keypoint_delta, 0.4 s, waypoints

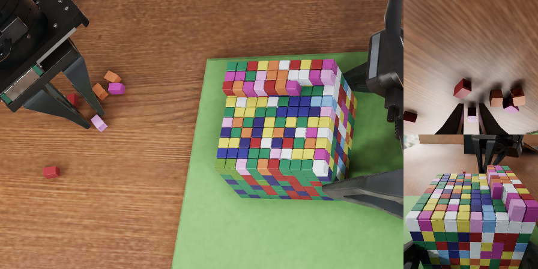R -151 670 336, -98 14 17, 17 0 99, 81. L -371 684 407, 19 95 -24, 81 -1 59, 13. Camera 698, -33 83 44, 93 37 0

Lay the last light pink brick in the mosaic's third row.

R500500500501500504499500496 L500496500491500494509500508
